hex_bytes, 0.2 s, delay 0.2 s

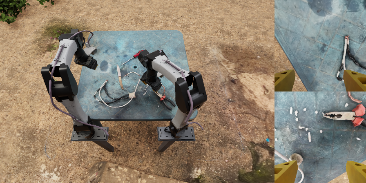R 62 763 445, 0 100 -1, 72 -1 -69, 59. L -313 727 573, 6 99 15, 92 0 -38, 60. Camera 885, -2 88 47, 100 2 0

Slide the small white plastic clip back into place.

done
